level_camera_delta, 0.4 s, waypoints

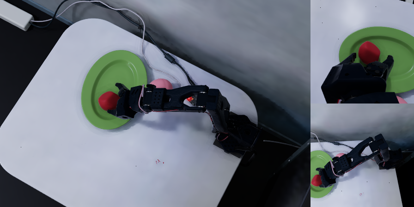R -111 1329 426, -64 76 12, 18 -1 98, 64. Camera 1382, 0 95 31, 100 0 0

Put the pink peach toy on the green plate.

R578470489500499501517
